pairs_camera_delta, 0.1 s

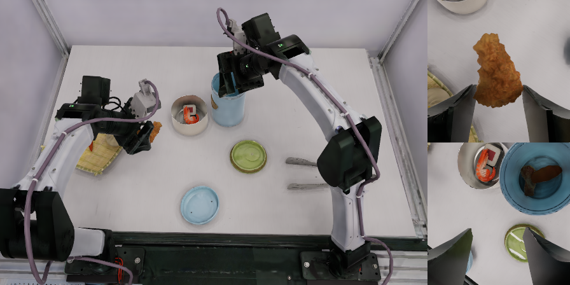R 46 -142 926, -50 6 87, 83 -26 49, 58. L -185 -16 924, 60 5 80, 54 71 -45, 51. Camera 945, 0 -50 -87

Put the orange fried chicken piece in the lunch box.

R: position x=-1 y=+12 z=-28 rotation rx=-5.4 ry=-6.4 rz=+2.9 grip=+5 | L: position x=+33 y=-7 z=-11 rotation rx=+3.5 ry=+4.2 rz=-1.6 grip=-6
